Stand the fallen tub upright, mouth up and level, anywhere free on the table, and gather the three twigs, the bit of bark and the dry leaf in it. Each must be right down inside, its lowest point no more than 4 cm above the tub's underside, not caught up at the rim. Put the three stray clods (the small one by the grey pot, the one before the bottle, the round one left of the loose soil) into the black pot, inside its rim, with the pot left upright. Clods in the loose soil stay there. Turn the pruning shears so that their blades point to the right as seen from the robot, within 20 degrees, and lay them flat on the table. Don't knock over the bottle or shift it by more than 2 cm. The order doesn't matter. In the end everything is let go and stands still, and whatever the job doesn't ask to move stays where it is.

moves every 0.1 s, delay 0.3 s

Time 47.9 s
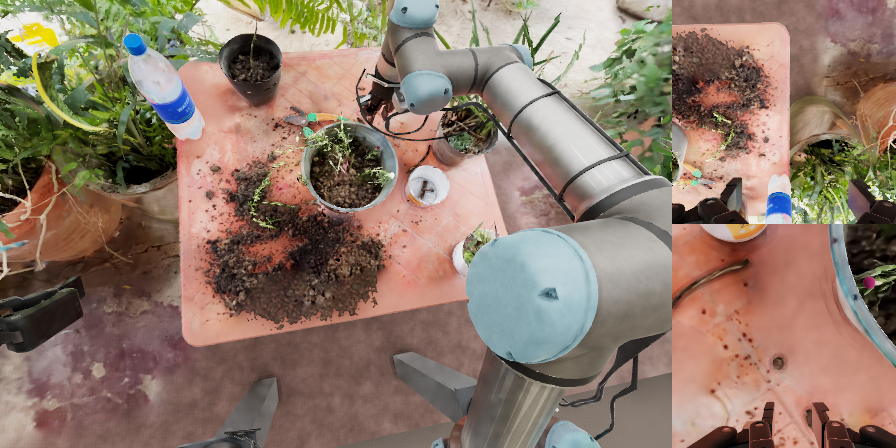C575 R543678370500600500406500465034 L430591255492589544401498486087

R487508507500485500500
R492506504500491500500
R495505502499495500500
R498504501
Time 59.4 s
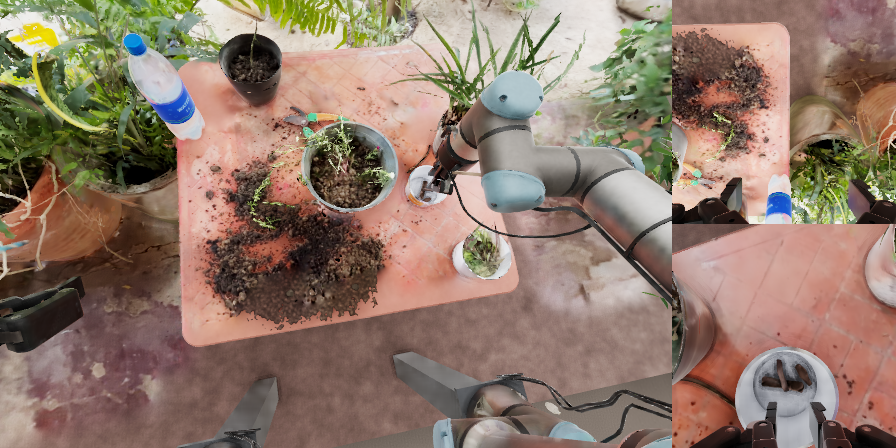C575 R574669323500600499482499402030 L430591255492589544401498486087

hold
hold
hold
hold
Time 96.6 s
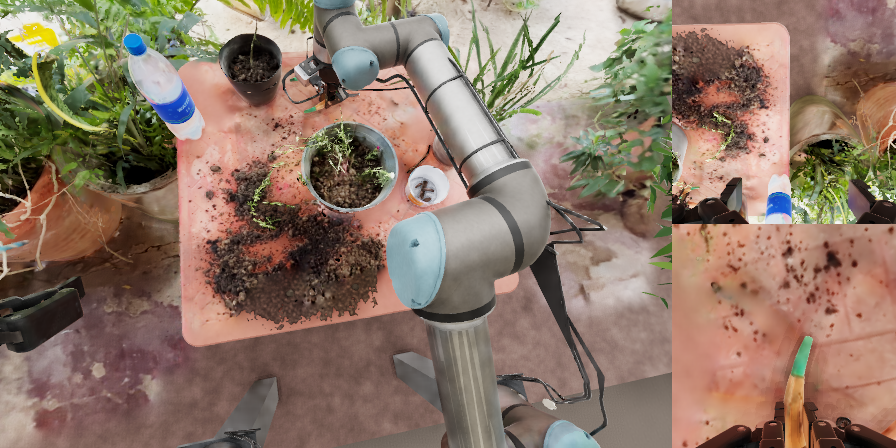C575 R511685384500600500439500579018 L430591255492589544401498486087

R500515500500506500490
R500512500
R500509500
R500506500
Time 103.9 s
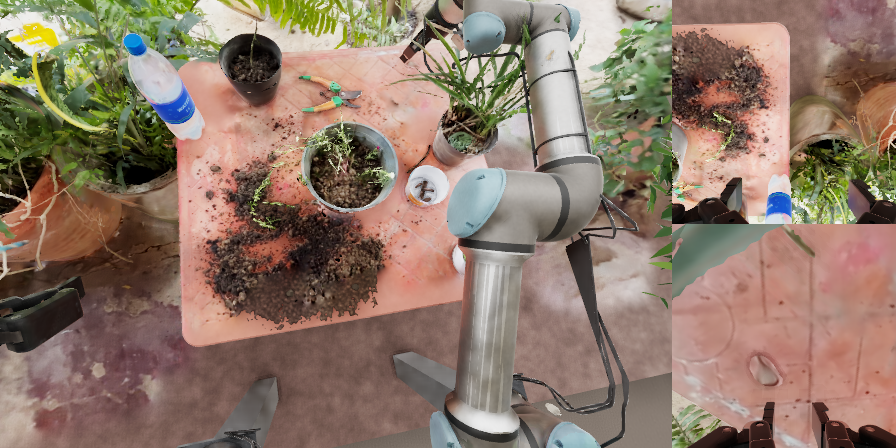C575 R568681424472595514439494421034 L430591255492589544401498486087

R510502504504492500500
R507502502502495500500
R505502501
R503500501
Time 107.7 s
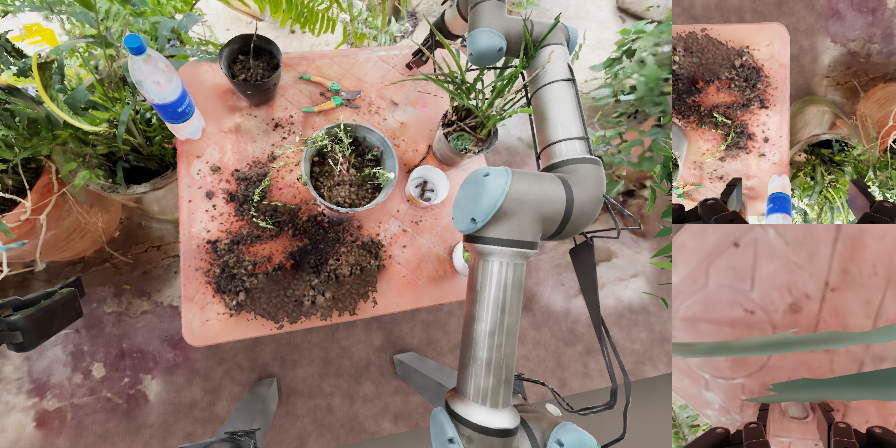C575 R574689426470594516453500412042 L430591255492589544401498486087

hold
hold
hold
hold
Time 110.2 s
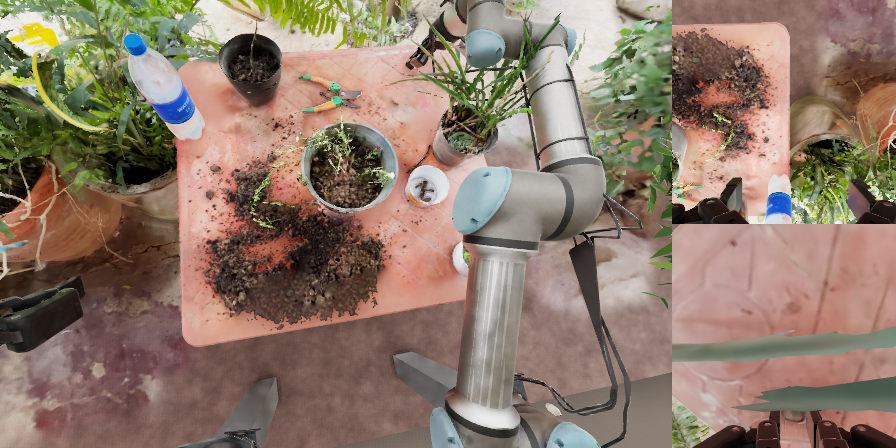C575 R573689426471594516453500412024 L430591255492589544401498486087

R501489498
R500494499
R500496500
R500497500
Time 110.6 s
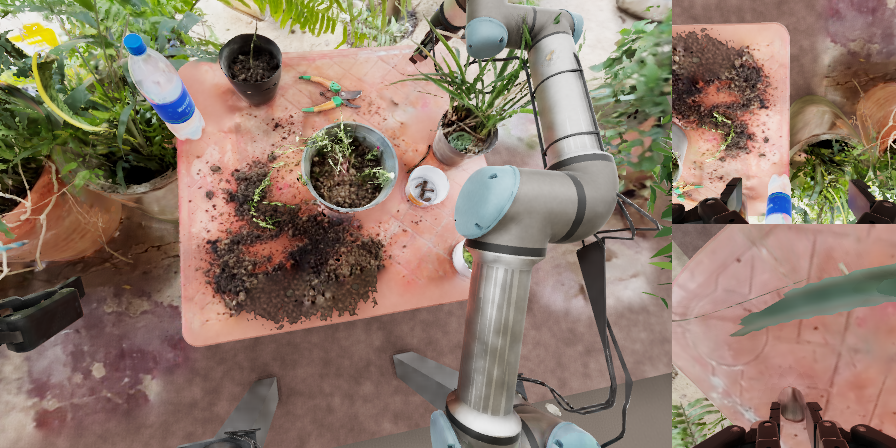C575 R574682424479596517452505412024 L430591255492589544401498486087

hold
hold
hold
hold
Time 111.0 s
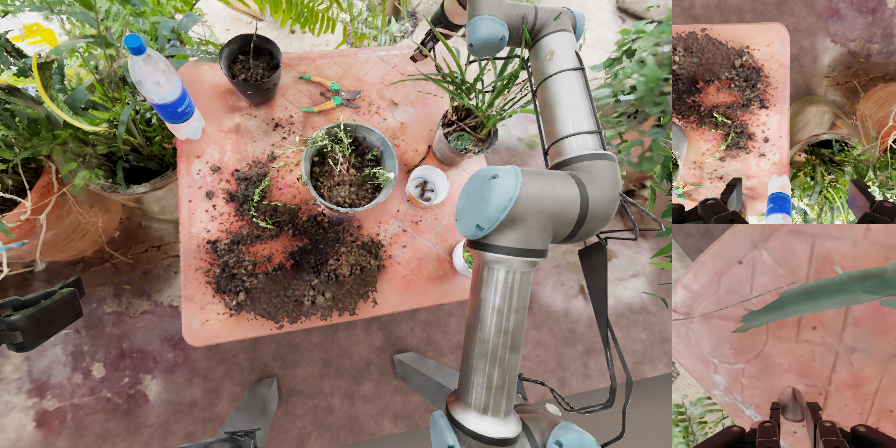C575 R574680423479596517453505412024 L430591255492589544401498486087

R500500499
R500496495499500499490
R500490488
R500482479498501498490
R499475468497501497490
R499468456496501496490
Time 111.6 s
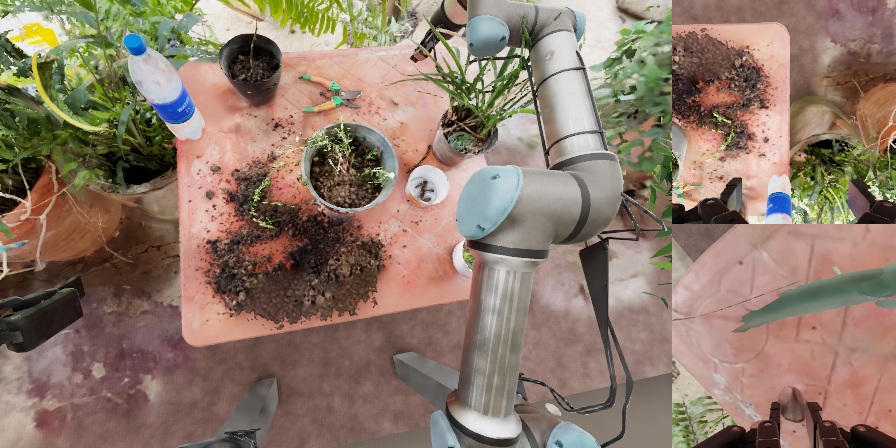C575 R574680423479596517453506412024 L430591255492589544401498486087

R499464443495501495490
R499461430495500494490
R499460417495500494490
R500461405495500494490
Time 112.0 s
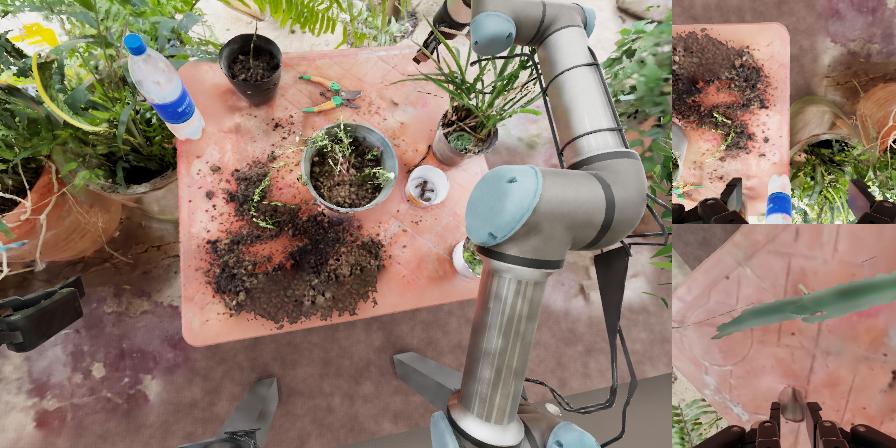C575 R574674416482597515452505412024 L430591255492589544401498486087

R500464394494500493490
R501469384494501493490
R501474377494501493490
R502480372494500493490
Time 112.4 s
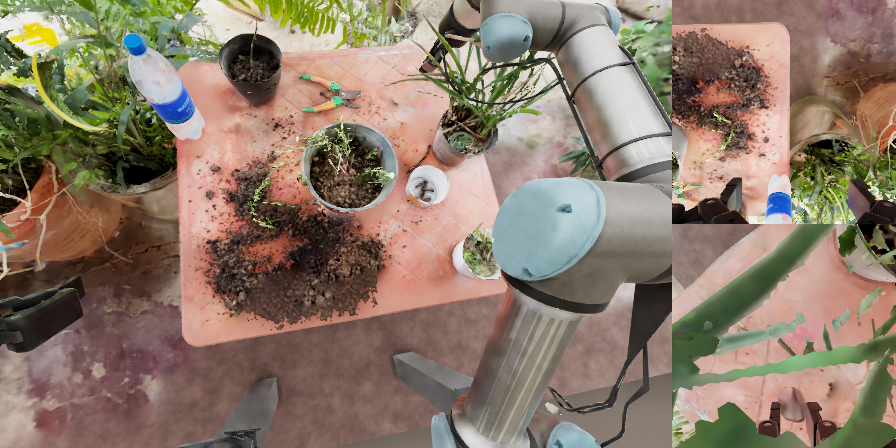C575 R574665398486598511453503412024 L430591255492589544401498486087

R503487371494500493490
R504493373495500494490
R504498379495500494490
R505502389496500495490
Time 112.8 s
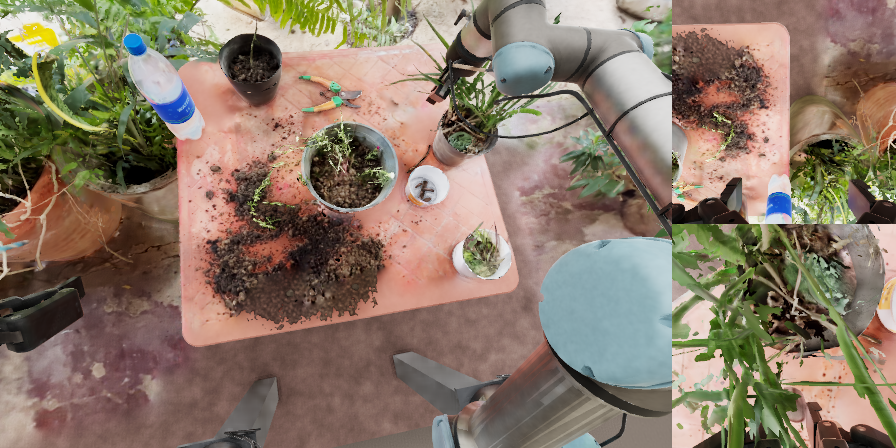C575 R574657369492600506452502412024 L430591255492589544401498486087

R504505403496500495490
R504506421497500496490
R503506442498500497490
R502504463
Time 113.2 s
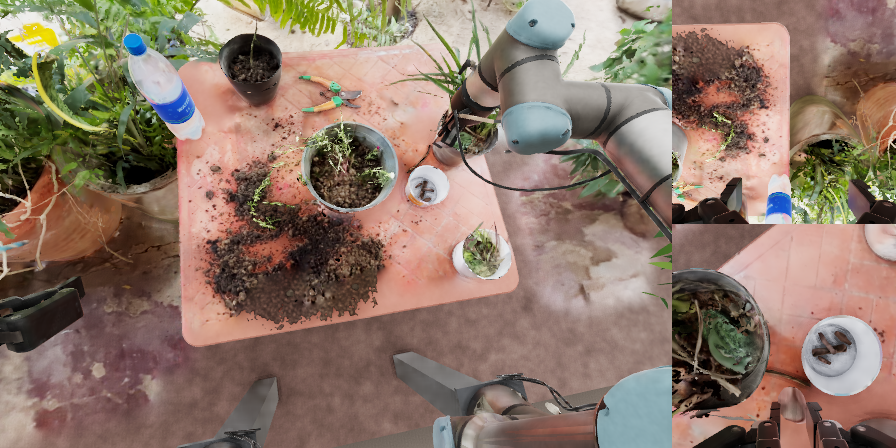C575 R575656340497600502453500412024 L430591255492589544401498486087

R501503479
R501502489
R501501495
R500501498
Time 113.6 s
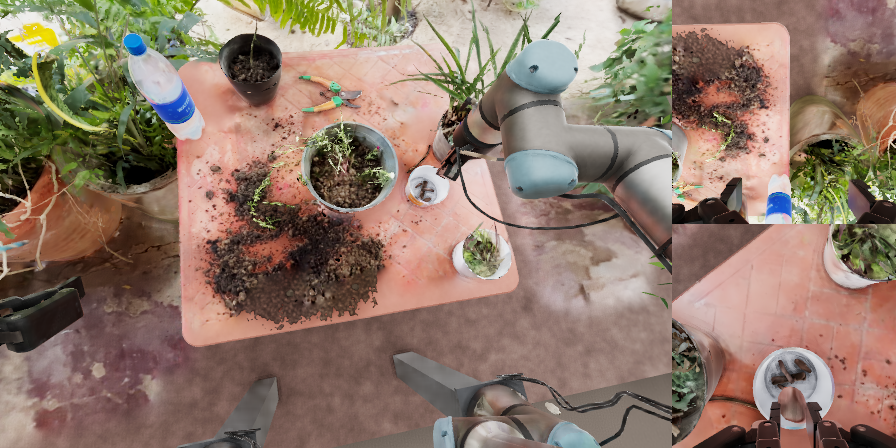C575 R576657324500600500453500412024 L430591255492589544401498486087

hold
hold
hold
hold
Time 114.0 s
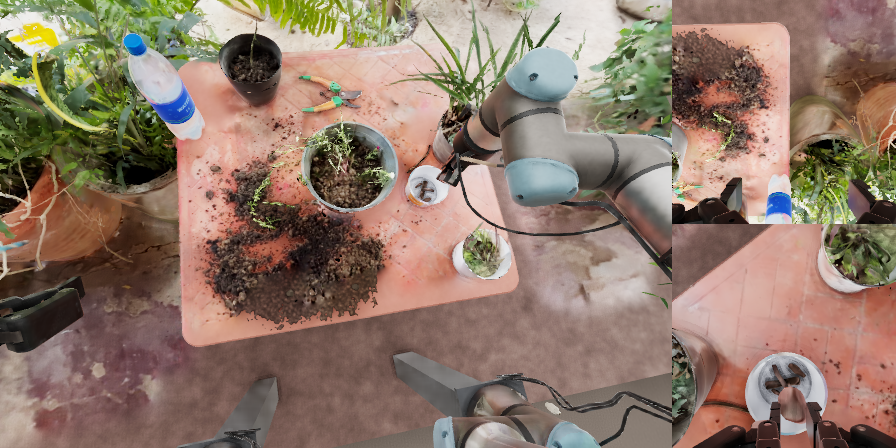C575 R576658322500600500453500412024 L430591255492589544401498486087

R500506501
R500512501
R500518501
R500522500
R500524500
R500525499
R500525499
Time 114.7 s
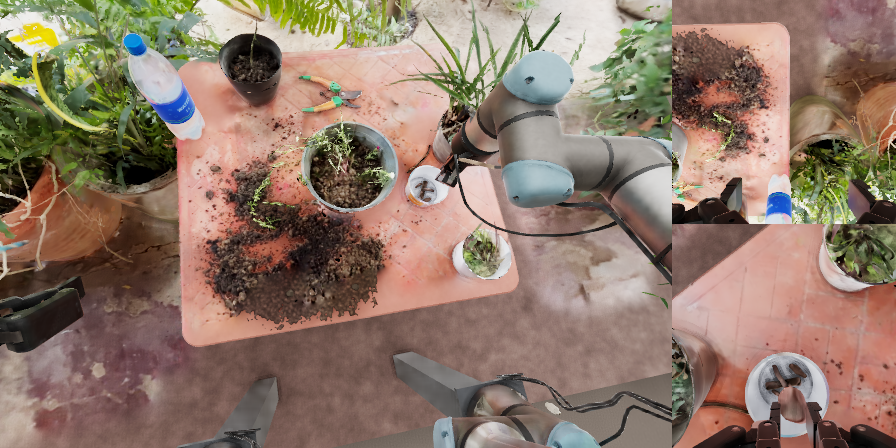C575 R576660322500600500453500412024 L430591255492589544401498486087

R500525499
R500525499
R500525500
R500526500
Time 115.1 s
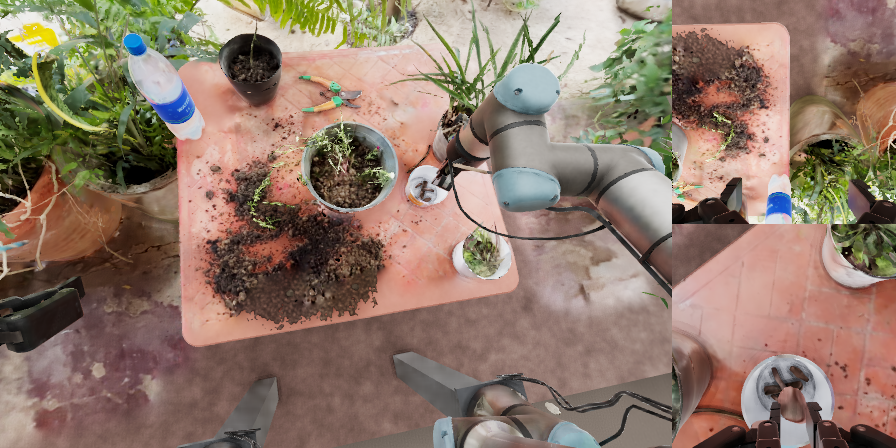C575 R576665322500600500453500412024 L430591255492589544401498486087

R500526500
R500526499
R500526499
R500526499
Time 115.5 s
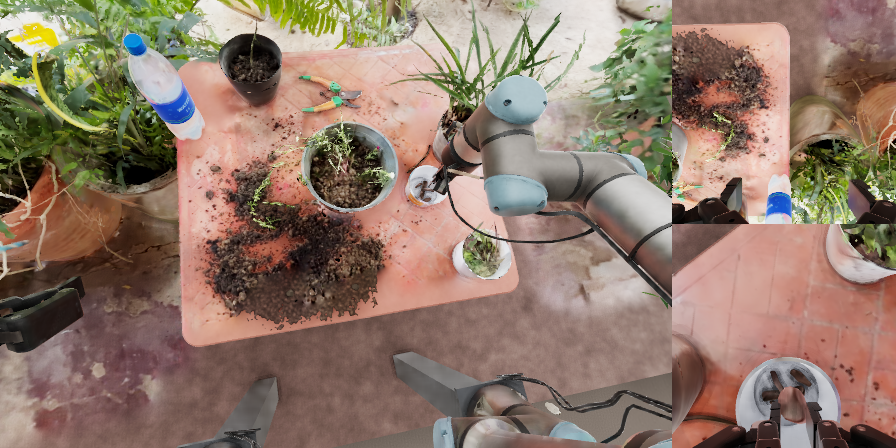C575 R576671322500600500453500412024 L430591255492589544401498486087

R500525499
R500519499500500500514
R500513499500500500513
R500508499500500500513
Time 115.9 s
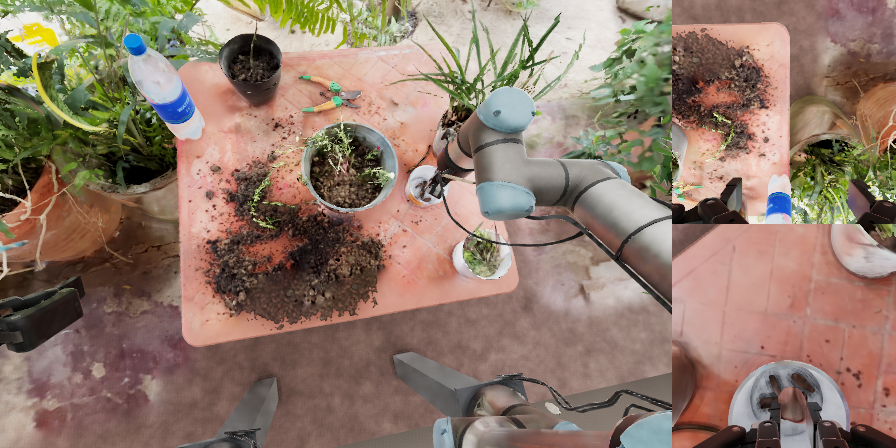C575 R576677322500600500453500412024 L430591255492589544401498486087

R500505500500500500513
R500503500499500500513
hold
hold
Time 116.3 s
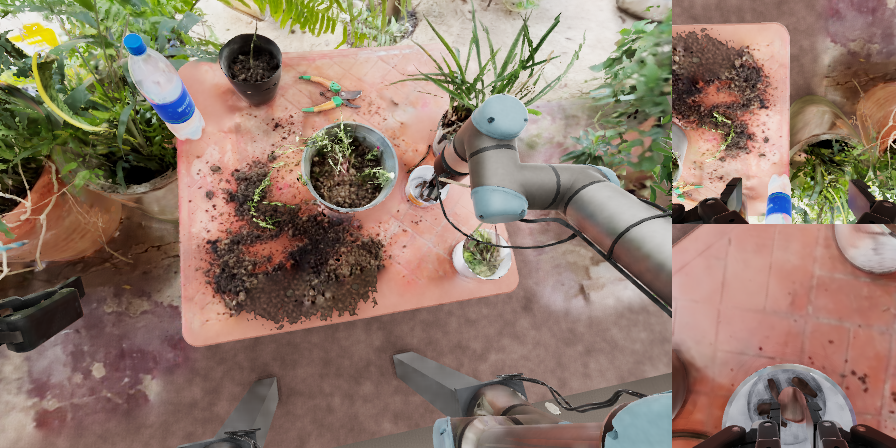C575 R576681322500600500453500412030 L430591255492589544401498486087

hold
hold
hold
hold
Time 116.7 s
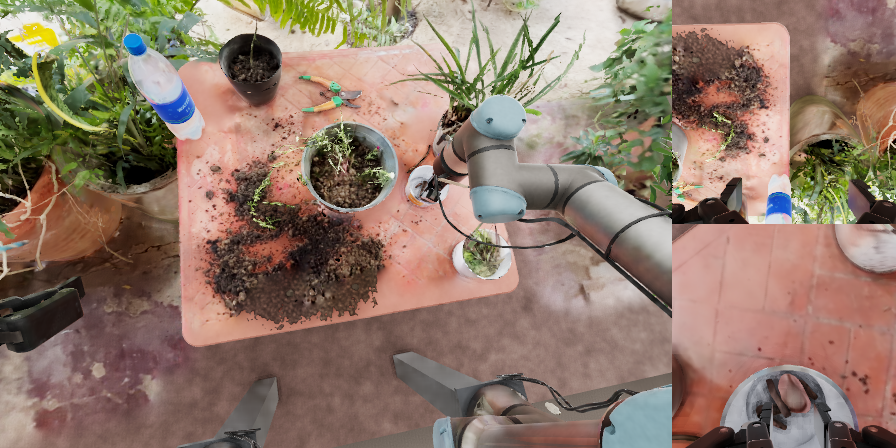C575 R576682322500600500453500412037 L430591255492589544401498486087

hold
R500478500
R500456500
R500435500501500500511
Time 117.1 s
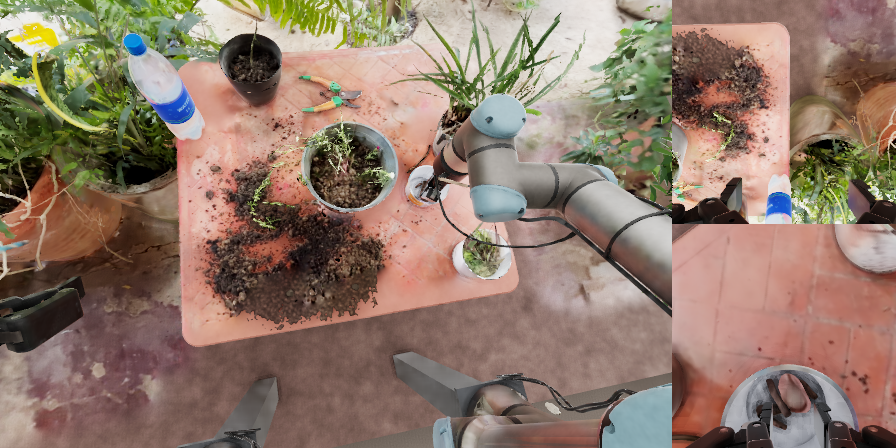C575 R576681322500600499453500412037 L430591255492589544401498486087

R500422500501500500511
R500415499501500500511
R500412499501500500511
R500432499500500500507
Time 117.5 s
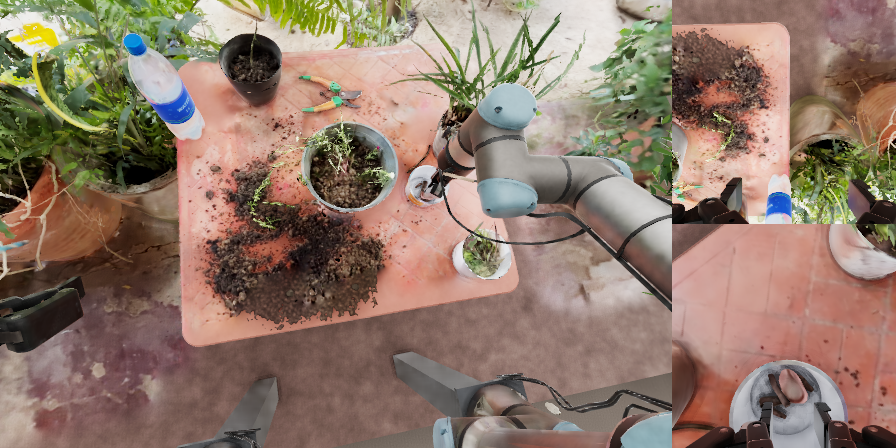C575 R576673322500600499453499412037 L430591255492589544401498486087

R500453499
R500473499
R500486500
R500493500
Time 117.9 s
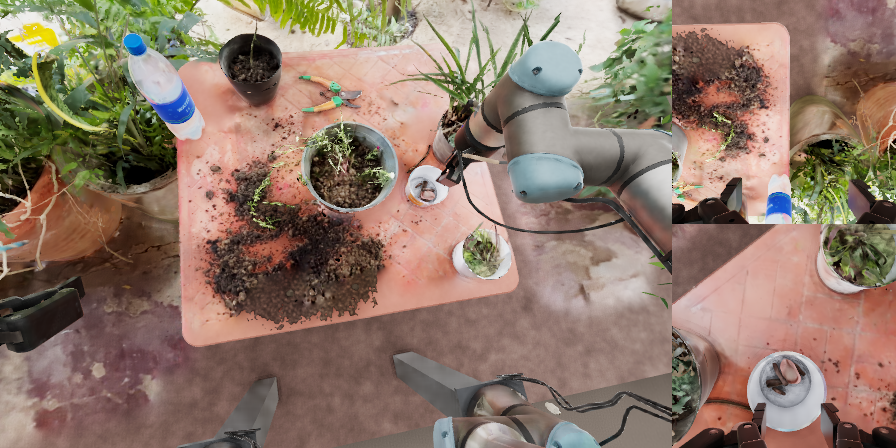C575 R576654322500600500453500412048 L430591255492589544401498486087

R500497500
hold
hold
R500502500
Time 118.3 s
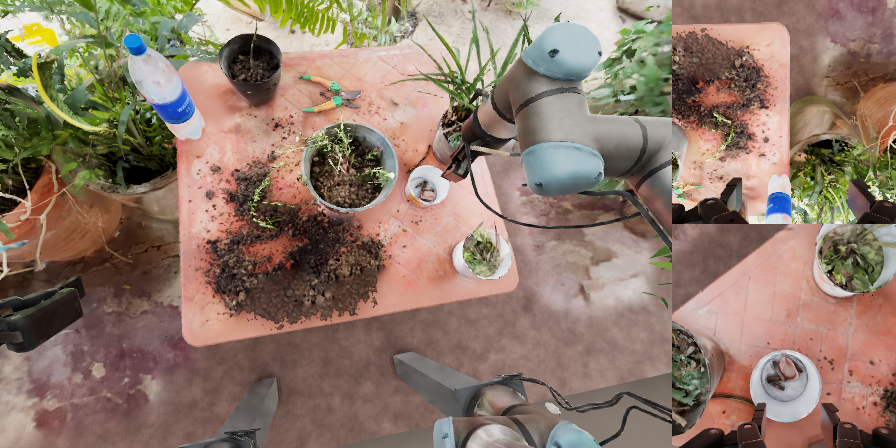C575 R576649322500600499453500412048 L430591255492589544401498486087

R500502500
R500502500
R500502500
hold
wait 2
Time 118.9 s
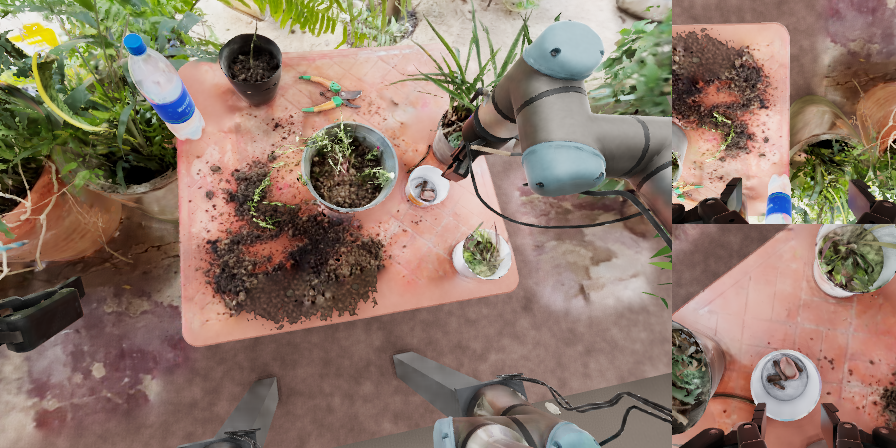C575 R576648322500600500453500412048 L430591255492589544401498486087

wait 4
L501501503500499499500
L502505511499496498500
L505512523497492496500
L507521538495486493500
L510531553493480490500
L512543567492474488500
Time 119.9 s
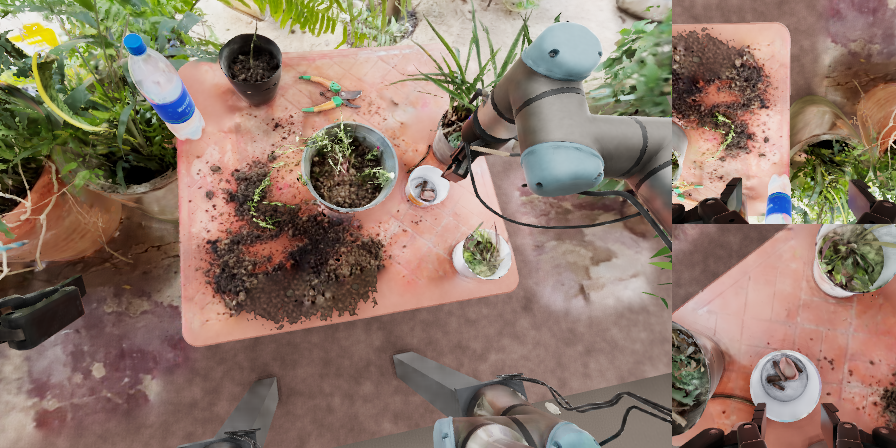C575 R576649322500600499453500412048 L431591255492590544401498485087

L514557578490469486500
L515571586489464485500
L515586591488461485500
L511570570490469489500
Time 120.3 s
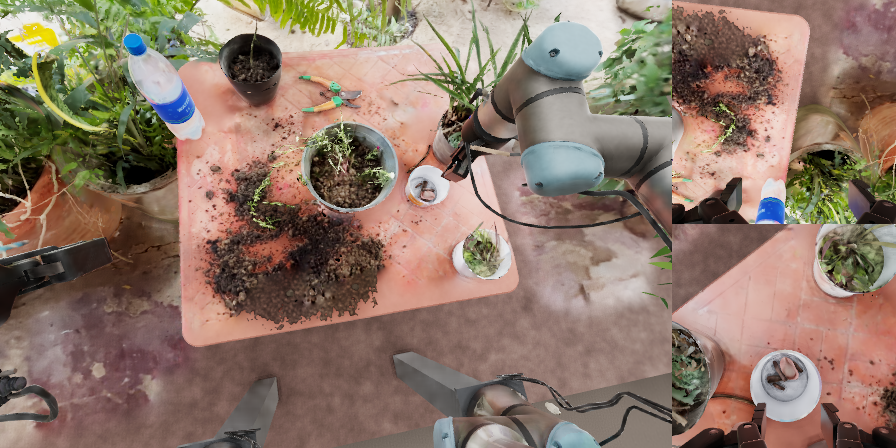C575 R576649322500600499453500412048 L433598267493592538405504470087

L510581569490467489500
L508591568489465490500
L508607569488461490500
L506588554490469492500
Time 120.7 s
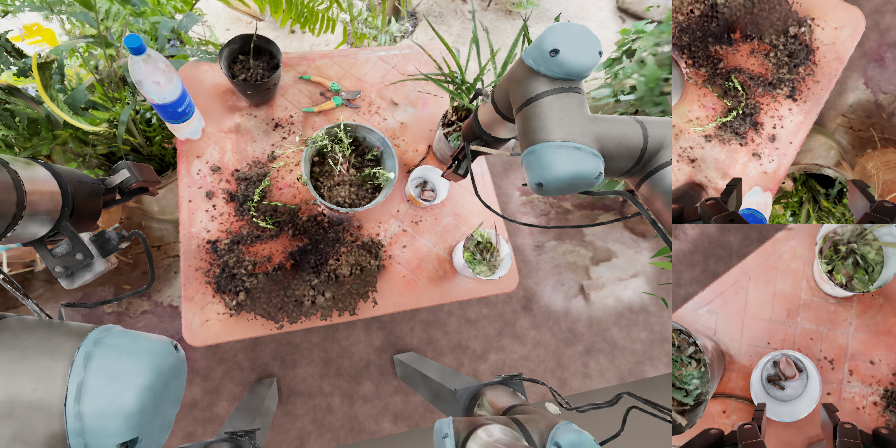C575 R576649322500600499453500412048 L436616287494596527418511443087

L505596550490468492500
L504601545490468493500
L503609542489466494500
L502611536489466495500
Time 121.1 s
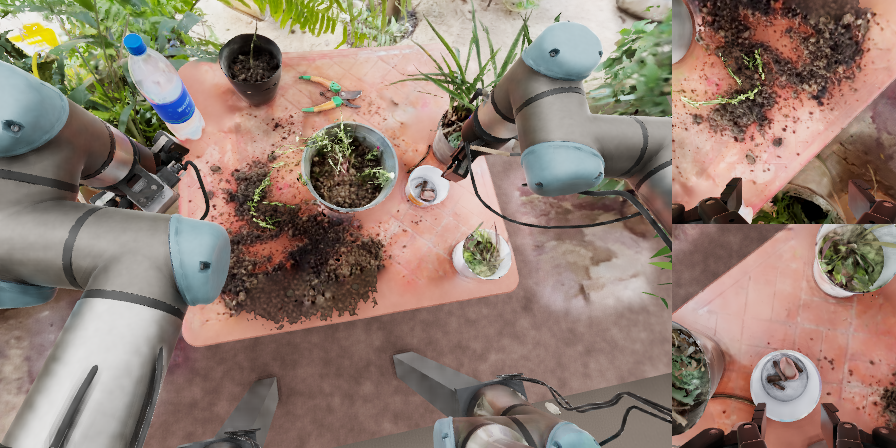C575 R576649322500600499453500412048 L438638302496599516439511422087

L501603529490469496500
L500588521491474497500
L500566514493481498500
L500543509496488498500
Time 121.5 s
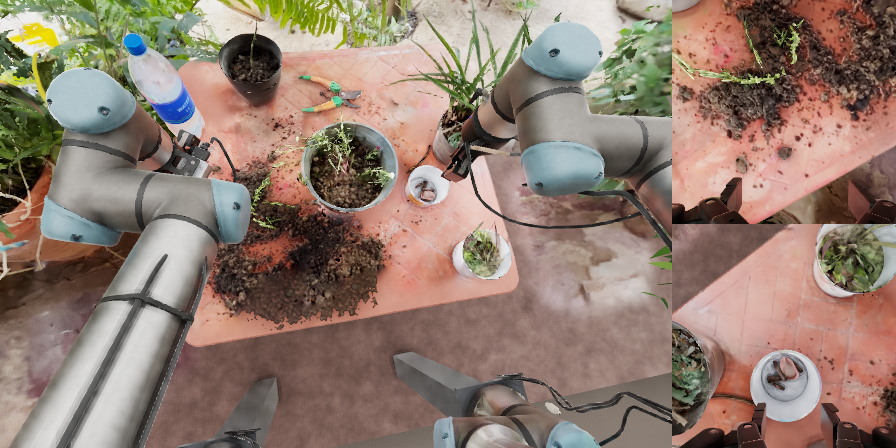C575 R576649322500600500453500412048 L439663313498600507463506407087

L500526505498493499500
L500513503499496499500
L499507501
L499503501
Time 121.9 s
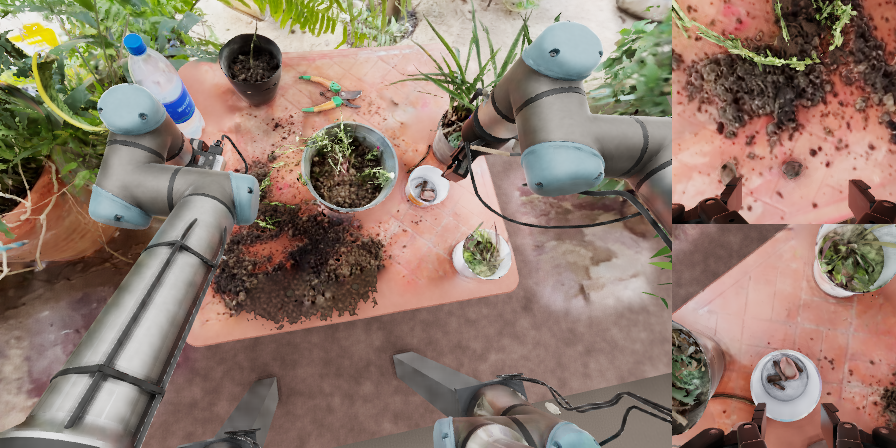C575 R576649322500600500453500412048 L439680317500600501480500402087

hold
hold
hold
hold
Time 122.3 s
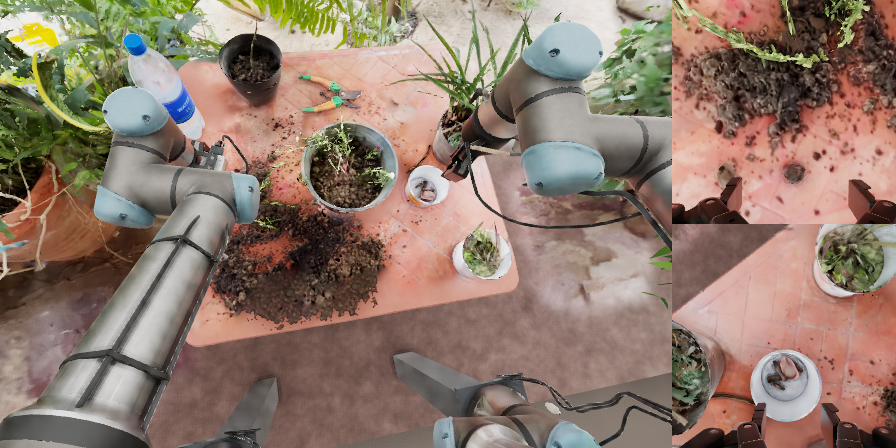C575 R576649322500600500453500412048 L439682317500600500482500402087

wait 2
L500504500500501500460
L500507499500501500460
L500510499500501500460
L500511499
L500512499500500500465
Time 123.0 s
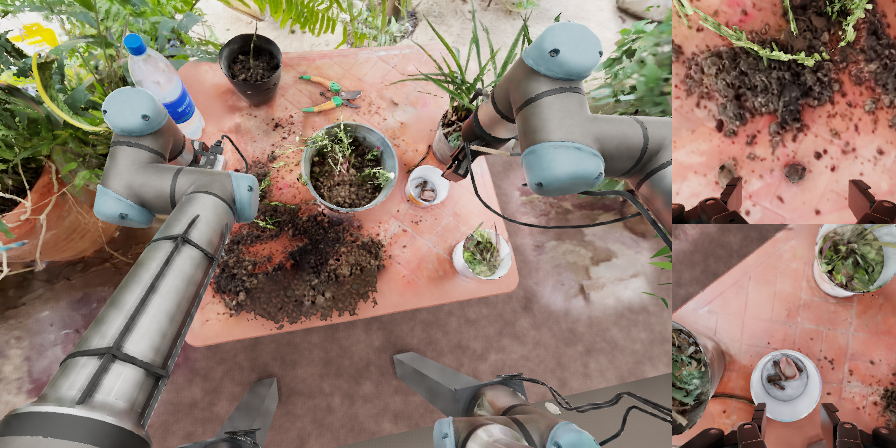C575 R576649322500600500453500412048 L439683317500600500482500402087

L500511499500500500479
L500511499500500500494
L500510499500500500495
L500509498
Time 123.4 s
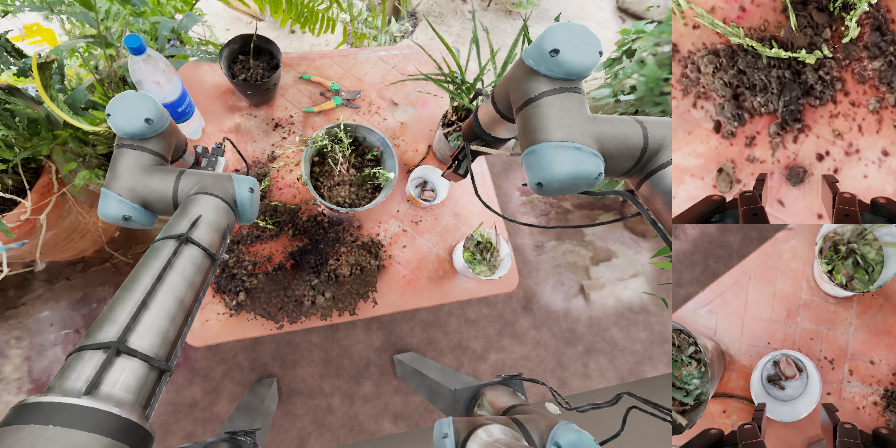C575 R576649322500600500453500412048 L439685317500600500482500402048

L500508498
L500507498
L500507499
L500506499
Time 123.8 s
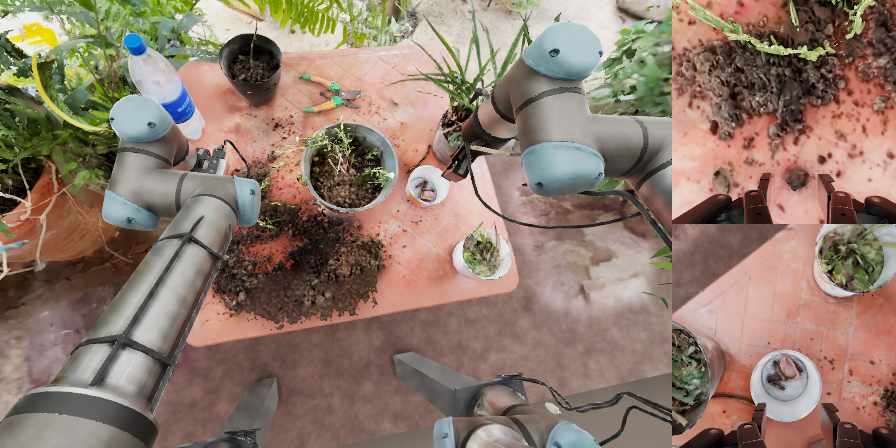C575 R576649322500600500453500412048 L439687317500600500482500402042

L500506499
L500506499
L500505499
L500505499
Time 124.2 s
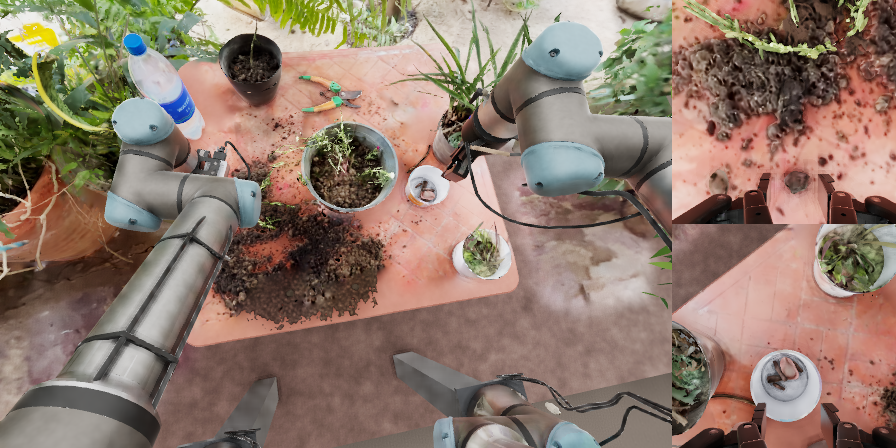C575 R576649322500600500453500412048 L439688317500600500482501402042

L500505499
L500505498
L500505498
L500505498
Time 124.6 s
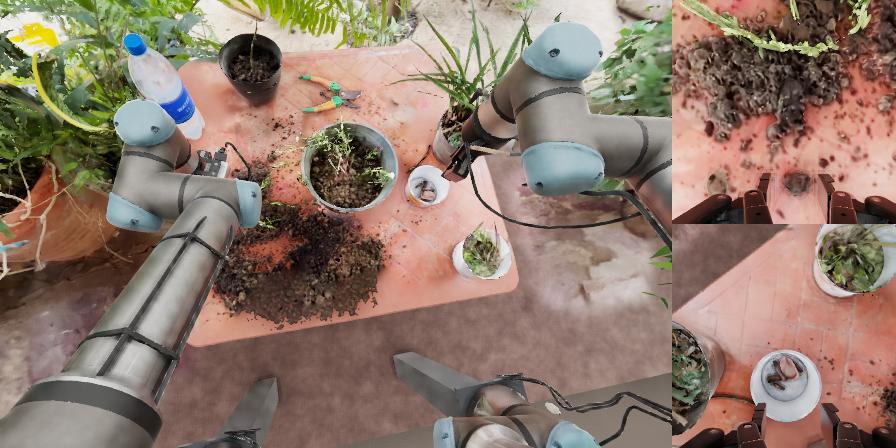C575 R576649322500600500453500412048 L439689317500600500482501402042

L500505499
L500505499
L500504499
L500503499
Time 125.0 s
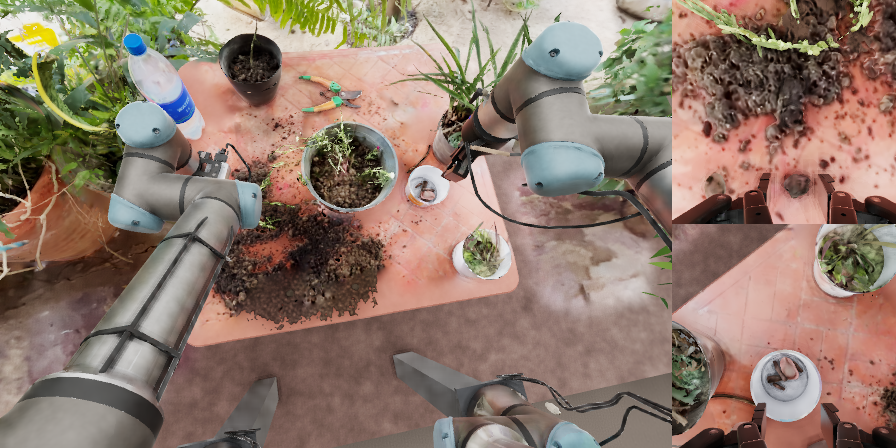C575 R576649322500600500453500412048 L439690317500600500482501402042

L500502499
hold
hold
hold
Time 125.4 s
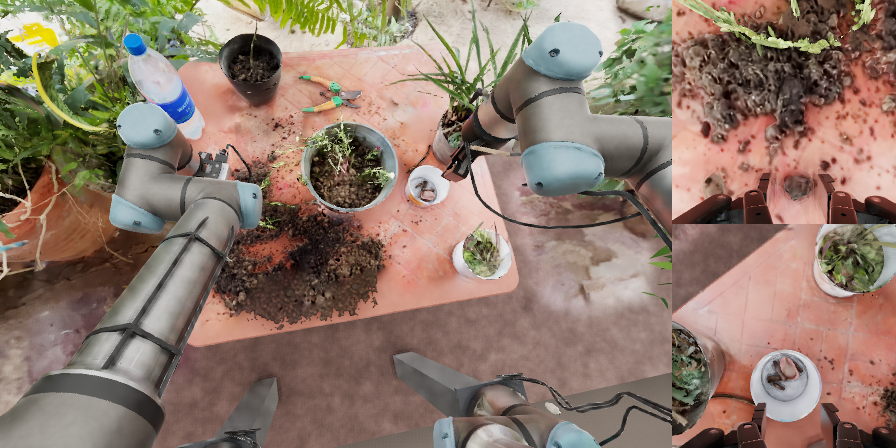C575 R576649322500600500453500412048 L439691317500600500482500402042

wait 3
L500498500
L500497500
L500497500
L500497500
L500497500500500500460
L500497501500500500460
L500497501500500500460
L500497501
L500498501500500500467
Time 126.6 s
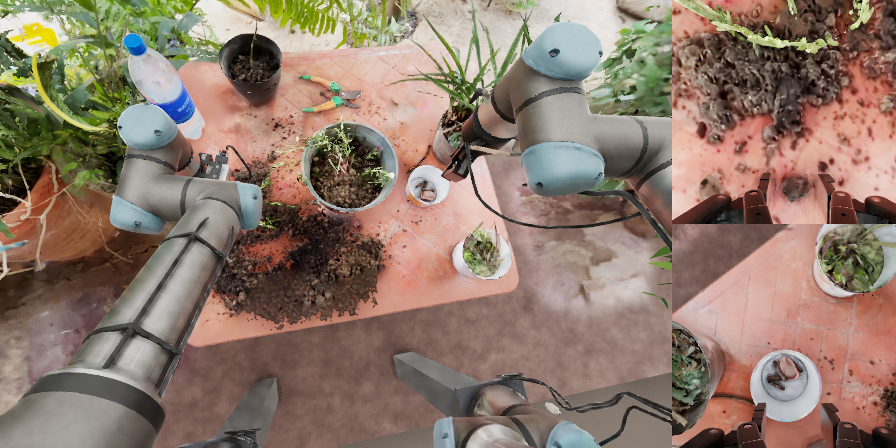C575 R576649322500600500453500412048 L439692317500600500482500402042

L500499501500500500477
L500500500500500500477
L500501500500500500477
hold
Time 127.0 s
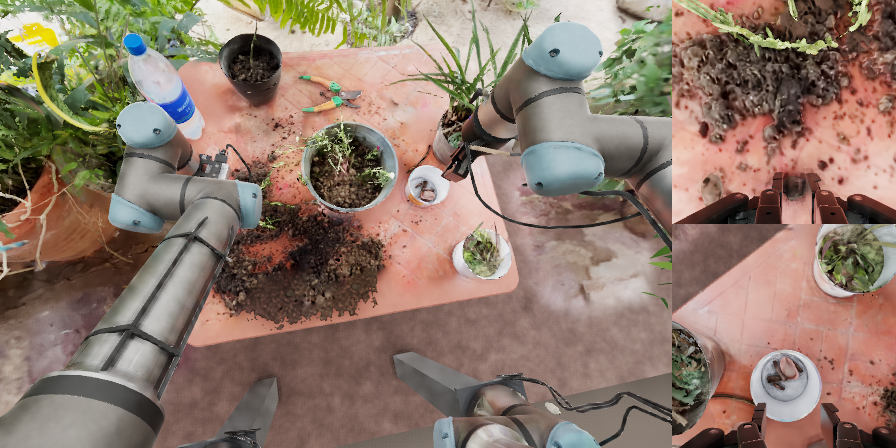C575 R576649322500600500453500412048 L439691317500600500482500402022

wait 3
L505484506501497500490
L511468512502495500490
L519453523504491499490
L526444532505488499490
L530440537506486499490
L532439540507484498490
L533438542507484498490
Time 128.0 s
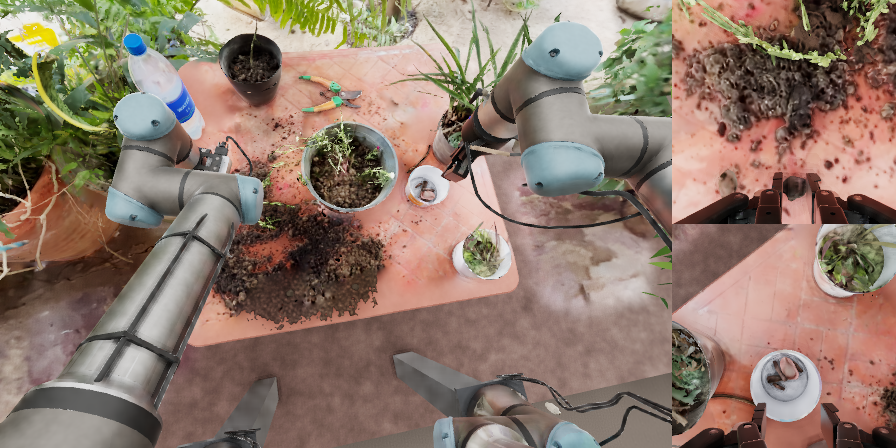C575 R576649322500600500453500412048 L441685320500600501486501401022

L534438542508483498490
L526452532506487499490
L518467522504491499490
L511480512502495500490
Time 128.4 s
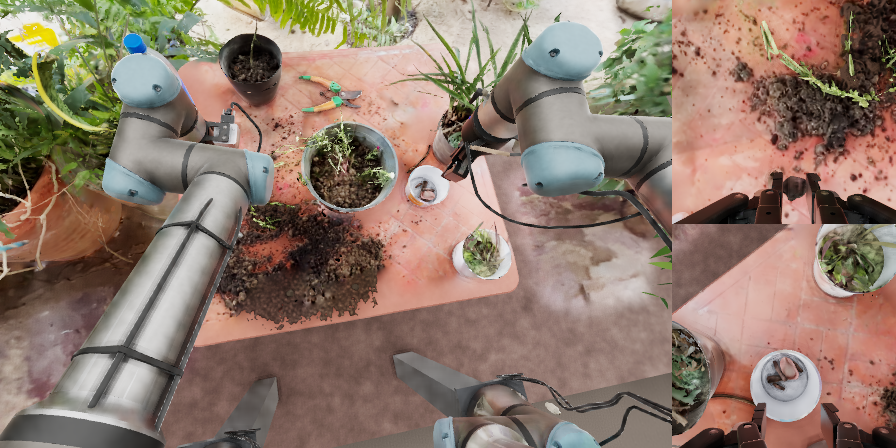C575 R576649322500600500453500412048 L448671329501600507499507400022

L506489506
L503494503
L502496502
L501497501
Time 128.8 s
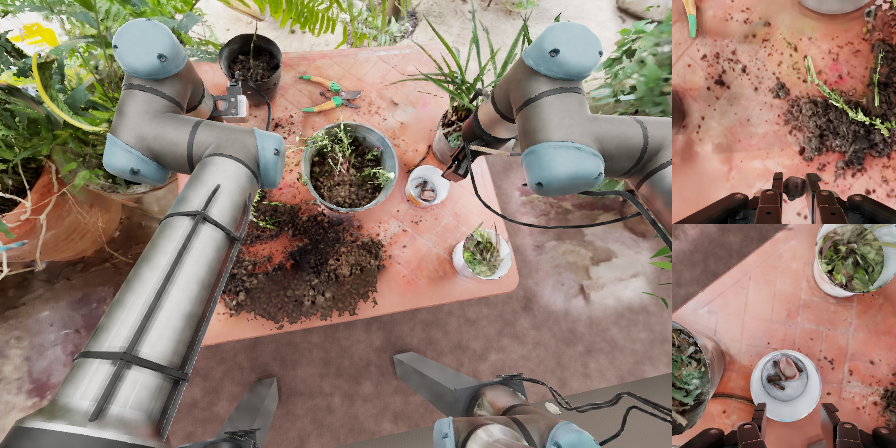C575 R576649322500600500453500412048 L453662335501599511508511401022

hold
hold
hold
hold
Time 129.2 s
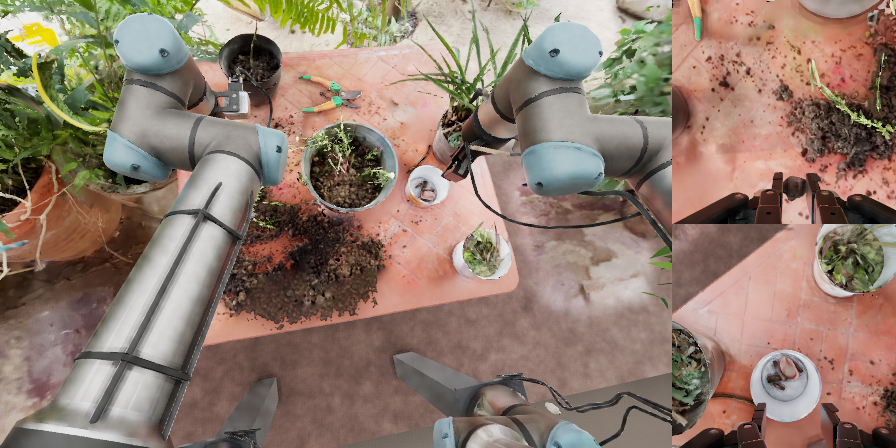C575 R576649322500600500453500412048 L453661336501599511508511401022

L500501503
L501499511501499499490
L502496524501498499490
L504494539501496499490
L505492554502495499490
L505489567502493499490
